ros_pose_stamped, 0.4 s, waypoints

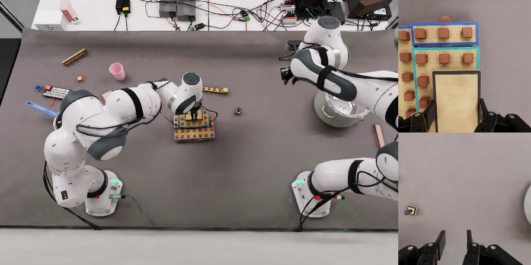R 435 -379 284, 0 0 -100, -1 -100 0, 34. L 367 67 65, 0 0 -100, 100 6 0, 63. Camera -154 26 1214, 34 1 -94, 1 -100 -1
right_pose: {position: {x: 0.4351, y: -0.3793, z: 0.2839}, orientation: {x: -1.000, y: 0.004, z: 0.001, w: 0.001}}
right_gripper: {position: 0.0339}
left_pose: {position: {x: 0.3667, y: 0.0671, z: 0.0654}, orientation: {x: 0.685, y: 0.729, z: -0.001, w: 0.001}}
left_gripper: {position: 0.0634}

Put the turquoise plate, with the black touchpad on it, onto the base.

right_pose: {position: {x: 0.4351, y: -0.3792, z: 0.2839}, orientation: {x: -1.000, y: 0.004, z: 0.001, w: 0.001}}
right_gripper: {position: 0.0335}
left_pose: {position: {x: 0.3658, y: 0.0692, z: 0.0623}, orientation: {x: 0.685, y: 0.729, z: -0.003, w: 0.002}}
left_gripper: {position: 0.0229}
